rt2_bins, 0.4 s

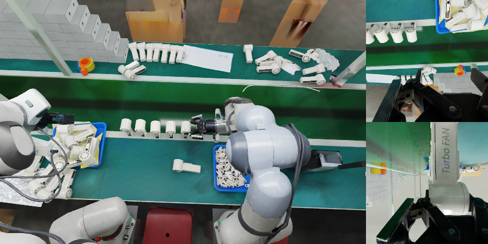R 471 -38 129, -1 96 -27, -100 0 1, 58. L 327 413 486, 49 -1 -87, 2 100 1, 85. Camera 11 -21 1114, 45 0 -89, 3 -100 2

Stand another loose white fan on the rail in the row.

0 128 128 129 128 128 128 35 125 145 148 128 128 127 8
